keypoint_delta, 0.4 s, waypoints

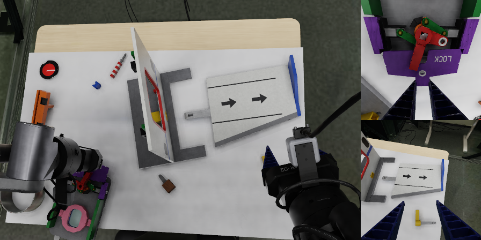R 120 656 85, -17 67 73, 97 0 22, 60. L -346 820 89, -2 100 7, -98 -4 21, 24. Camera 856, -13 97 21, 99 13 0

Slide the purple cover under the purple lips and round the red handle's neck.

R500500500496500499505500501 L497501494524502490478500500
